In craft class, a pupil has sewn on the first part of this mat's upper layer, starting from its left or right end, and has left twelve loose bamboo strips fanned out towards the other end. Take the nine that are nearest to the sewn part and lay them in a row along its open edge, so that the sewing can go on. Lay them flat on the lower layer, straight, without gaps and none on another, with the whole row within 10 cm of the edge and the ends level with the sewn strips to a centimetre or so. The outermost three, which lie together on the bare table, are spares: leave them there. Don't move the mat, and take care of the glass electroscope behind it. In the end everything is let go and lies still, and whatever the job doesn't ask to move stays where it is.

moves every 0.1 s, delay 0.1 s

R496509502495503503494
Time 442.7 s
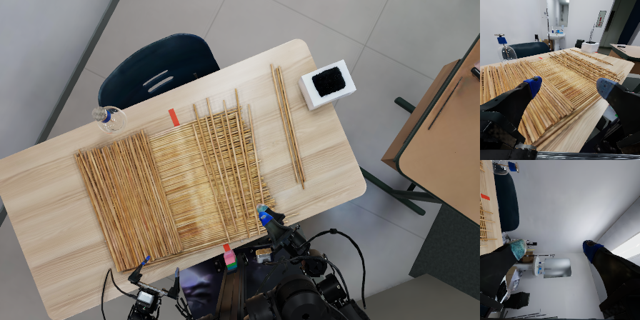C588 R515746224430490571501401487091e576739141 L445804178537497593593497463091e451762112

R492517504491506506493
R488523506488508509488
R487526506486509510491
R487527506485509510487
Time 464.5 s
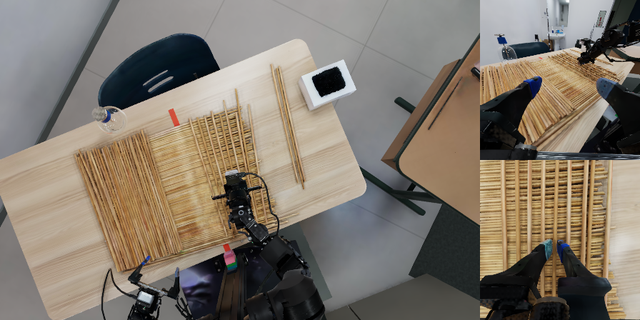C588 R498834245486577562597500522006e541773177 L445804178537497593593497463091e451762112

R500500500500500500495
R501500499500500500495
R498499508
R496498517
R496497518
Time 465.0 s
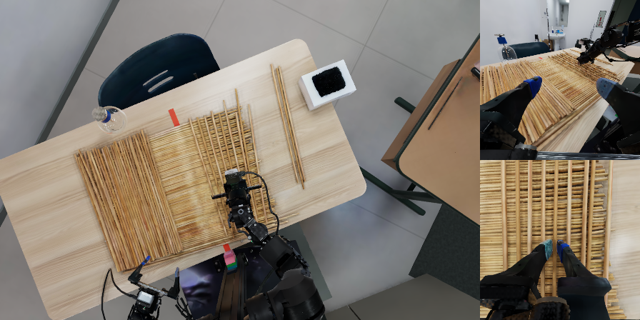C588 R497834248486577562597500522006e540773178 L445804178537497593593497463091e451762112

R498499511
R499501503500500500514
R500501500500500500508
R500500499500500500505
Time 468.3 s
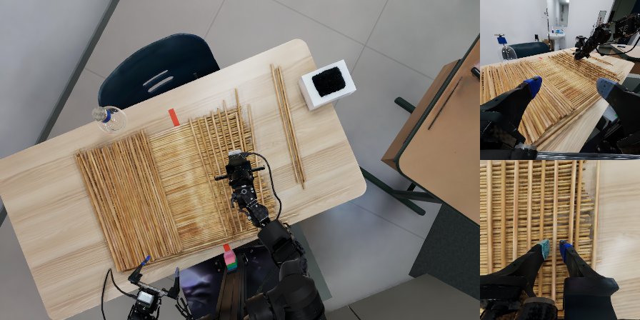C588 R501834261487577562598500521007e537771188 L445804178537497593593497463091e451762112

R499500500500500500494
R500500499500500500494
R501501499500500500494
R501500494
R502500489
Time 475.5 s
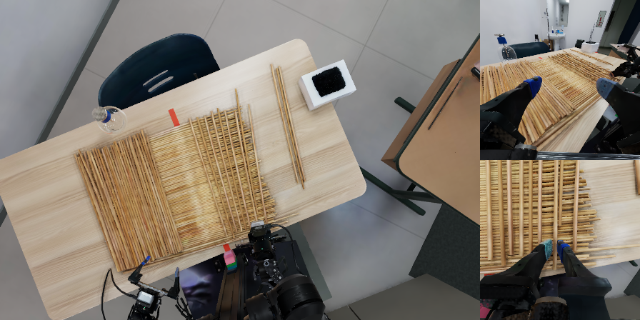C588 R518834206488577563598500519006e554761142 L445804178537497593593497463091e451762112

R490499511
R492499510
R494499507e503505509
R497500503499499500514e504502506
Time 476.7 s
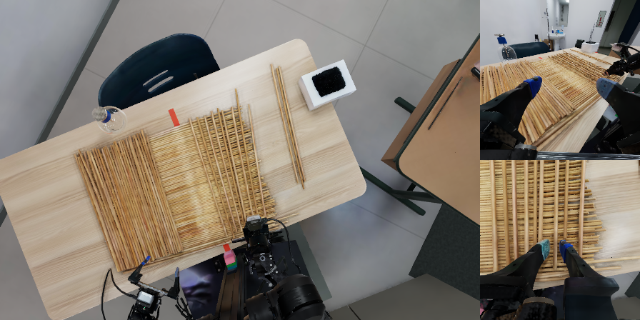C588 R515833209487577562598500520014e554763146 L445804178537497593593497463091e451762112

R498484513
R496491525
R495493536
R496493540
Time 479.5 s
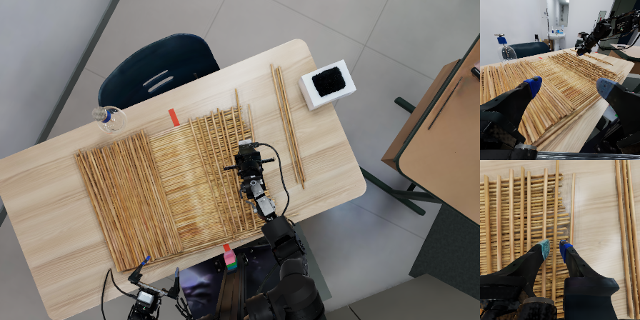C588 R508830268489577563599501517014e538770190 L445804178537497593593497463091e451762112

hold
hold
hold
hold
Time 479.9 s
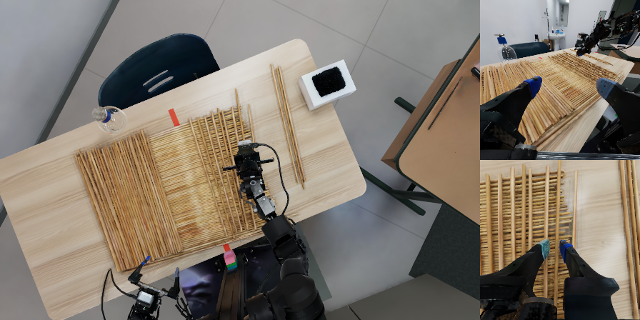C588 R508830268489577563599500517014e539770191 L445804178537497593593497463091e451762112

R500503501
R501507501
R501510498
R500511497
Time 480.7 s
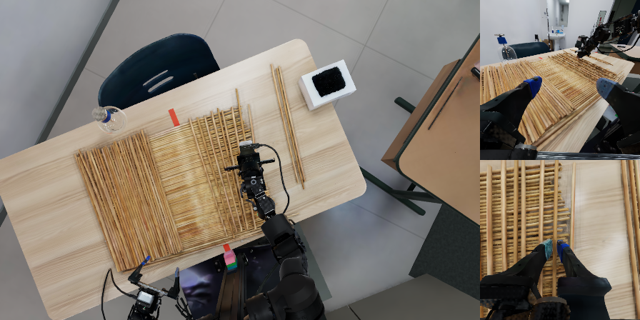C588 R510833268490577563599499517006e538770191 L445804178537497593593497463091e451762112

R498501499500500501495
R500500492
R502500484
R505500477
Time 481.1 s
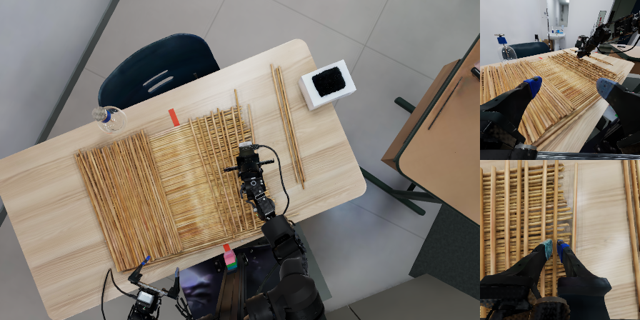C588 R509833266489576563599500517006e539770190 L445804178537497593593497463091e451762112

R507499475
R507498478
R505498482
R503498490
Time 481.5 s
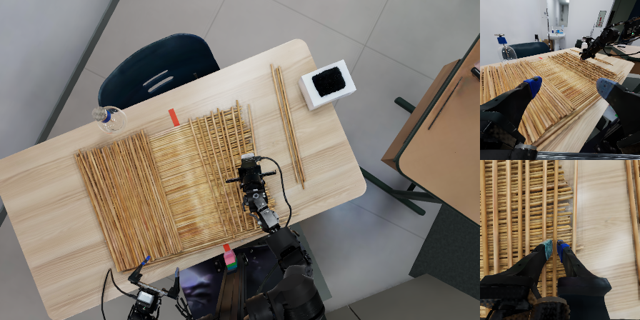C588 R510833256488577563599501517006e543772182 L445804178537497593593497463091e451762112

R503499494
R503499498500500499514
R503500499500500498508e505499502
R502500499500500499505
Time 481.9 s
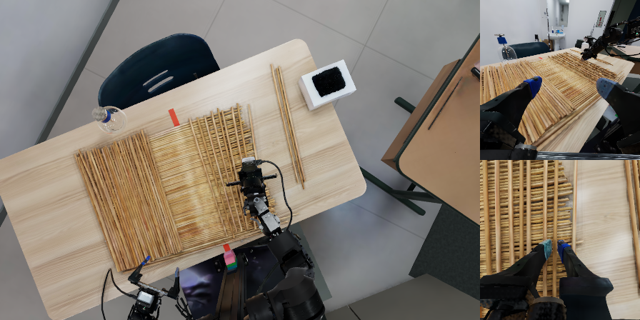C588 R511833255489577563599501516015e544772180 L445804178537497593593497463091e451762112

hold
hold
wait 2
R501492500
R501483500
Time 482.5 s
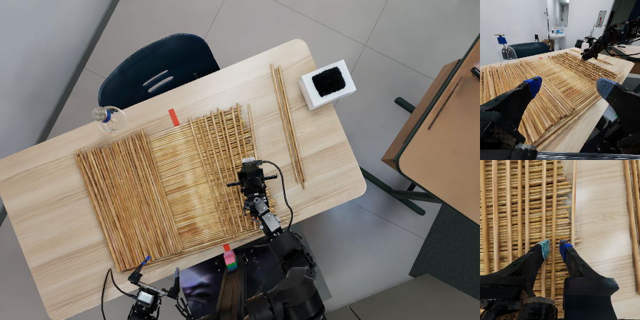C588 R511832255489577563599501517014e546772180 L445804178537497593593497463091e451762112

R508485501
R513492501501501500500
R516497500
R514498500
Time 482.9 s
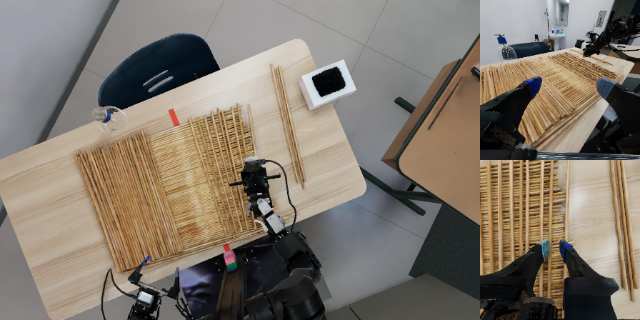C588 R515828255490577564599500516014e549771179 L445804178537497593593497463091e451762112

R511498501
R508499500499501500500
R504503499
R502506499
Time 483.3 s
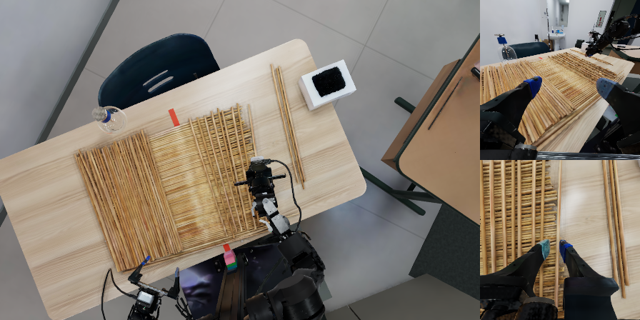C588 R518827255490577563599500515014e551771179 L445804178537497593593497463091e451762112

R502508499
R502508498
R500505499
R499502499
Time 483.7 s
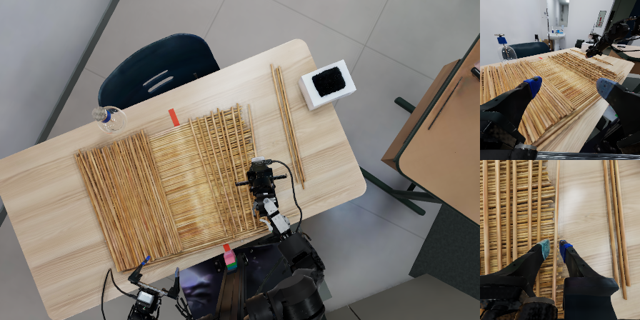C588 R519829255491577563599499515014e551771179 L445804178537497593593497463091e451762112

hold
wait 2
R499504500
R499507500
R500510498
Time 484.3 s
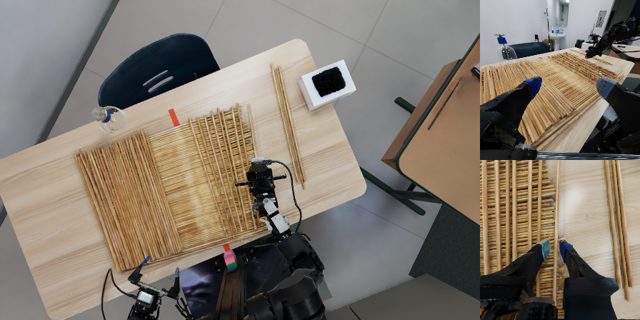C588 R519831255491577563599500515014e550771178 L445804178537497593593497463091e451762112

R500510498
R500506499500500500486
R500502500500500500486
R499500501500500500495
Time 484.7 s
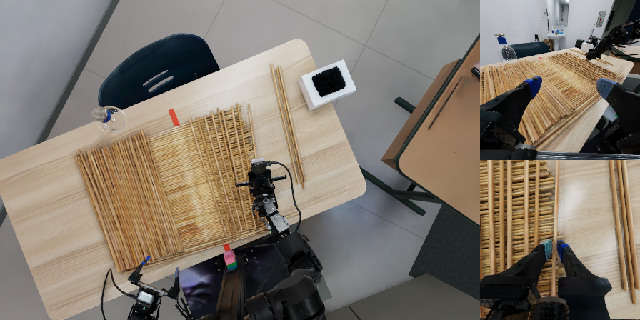C588 R519833254491577563599499515006e549771179 L445804178537497593593497463091e451762112

R499500501500500500495
R499500500500500500495
R493500498
R486499496499498500495
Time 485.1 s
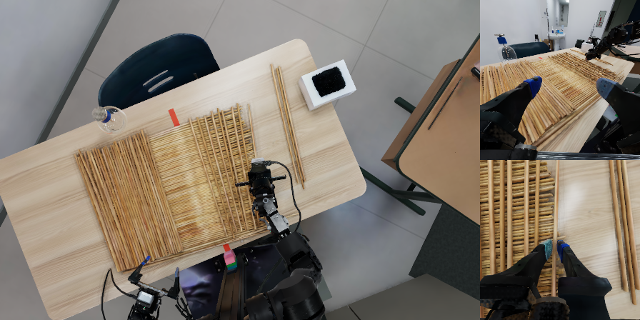C588 R519833254491577563599499514006e548771179 L445804178537497593593497463091e451762112

R474500493499495500495
R463501489498493501495
R457502486498493501495
R462504487498494500495
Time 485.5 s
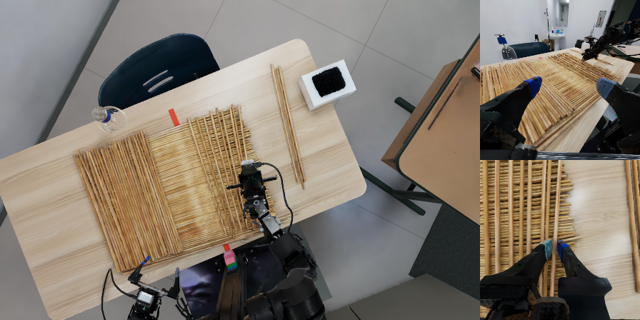C588 R506833252487577562598500521006e544772179 L445804178537497593593497463091e451762112

R470504490499495500495
R469504489499495500495
R467504488499494499495
R472504488498495500495
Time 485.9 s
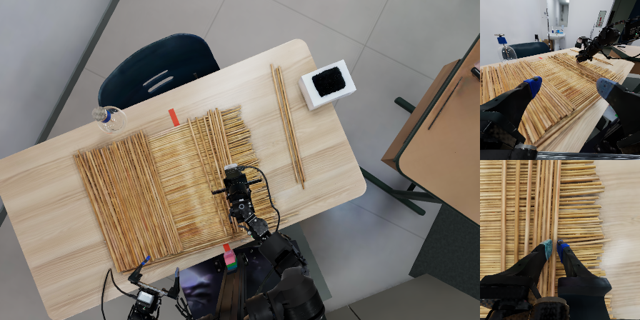C588 R494833249483577562596499528006e538773180 L445804178537497593593497463091e451762112

R476504489498496499495
R476504491499496499495
R475505489498496500495
R479506489497497500500
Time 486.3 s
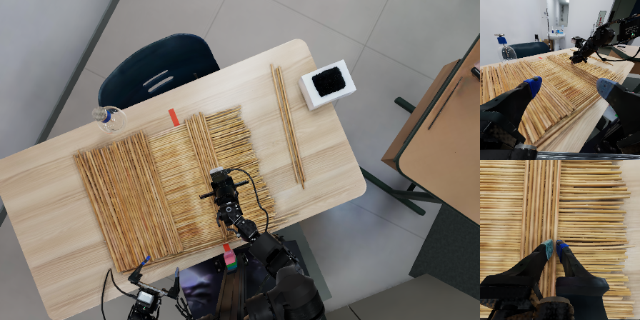C588 R484833247479576561595500532000e532772181 L445804178537497593593497463091e451762112

R484506489
R483505489
R484504491498500500500e491498506
R500500500500500500500
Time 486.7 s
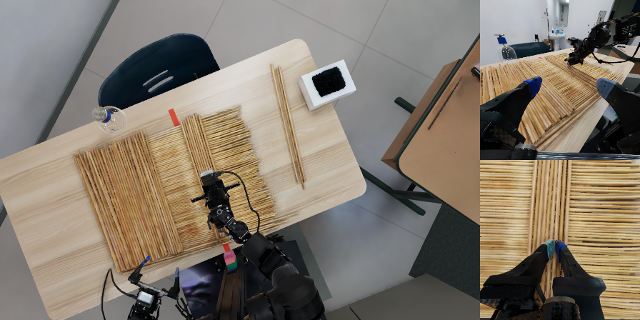C588 R477833244478577560595501533000e528772182 L445804178537497593593497463091e451762112

R500500500500500500500
R502501500
R497501497
hold
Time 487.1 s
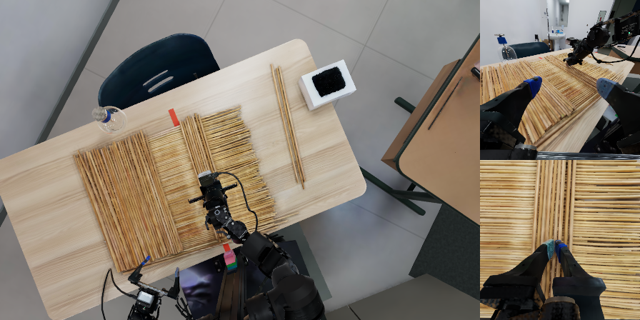C588 R477833244478577560594501533000e528772183 L445804178537497593593497463091e451762112

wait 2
R502497500499503501500
R502492500499505502500
R508492505500504501500
R512495507
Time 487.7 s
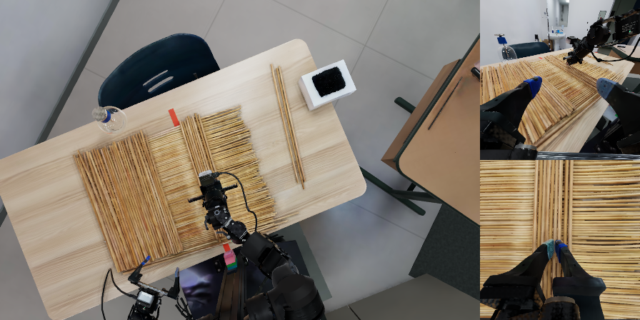C588 R477831244479577560595504530000e529772182 L445804178537497593593497463091e451762112

R515498508
R512499506
R506500503
R505503502
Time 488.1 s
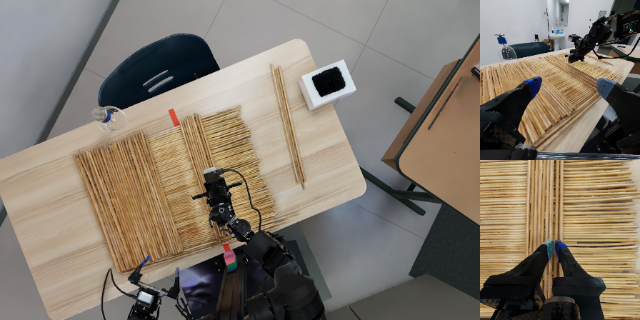C588 R481830247480577561596503529000e531772183 L445804178537497593593497463091e451762112

R505505502
R505504502
R504505502
R502507501
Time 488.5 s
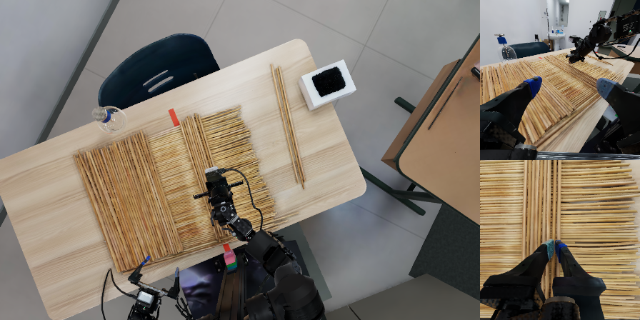C588 R482832247479577560596503529000e531772183 L445804178537497593593497463091e451762112

R502507501
R501504500e502499505
R500502499e503499504
R501501499
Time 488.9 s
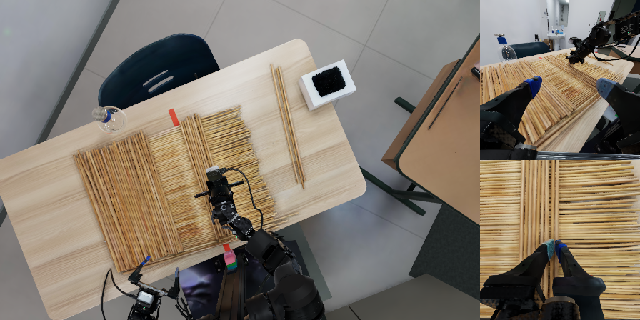C588 R482833247479577561596504529000e531772184 L445804178537497593593497463091e451762112

R502502500
R502501500
R502501500
R502501499
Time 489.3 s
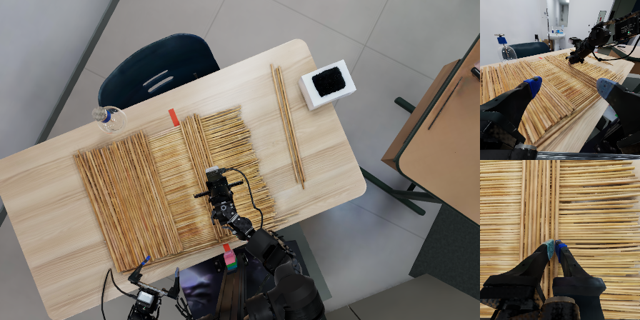C588 R482833247479577561596503529000e531772184 L445804178537497593593497463091e451762112

R502501500
hold
hold
hold
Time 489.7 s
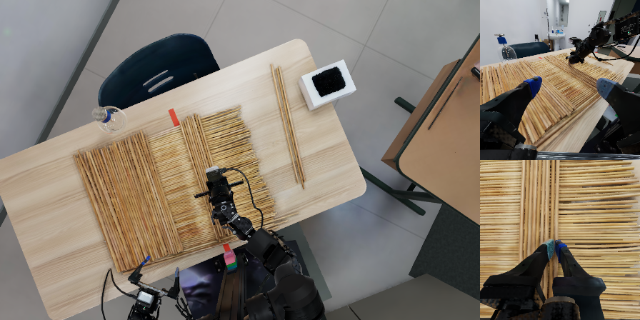C588 R482833248479577561596503529000e532772184 L445804178537497593593497463091e451762112

hold
hold
hold
hold
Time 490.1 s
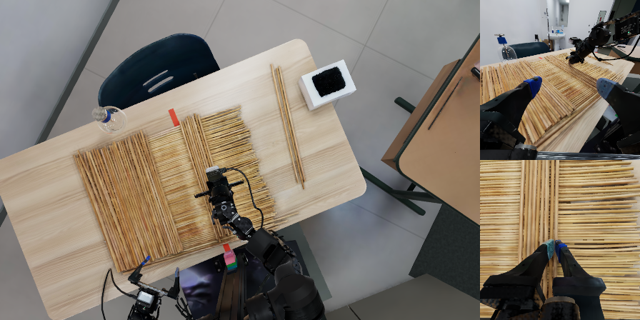C588 R482833248479577561596503529000e532772184 L445804178537497593593497463091e451762112

hold
R502500500
R505500501
R507500501
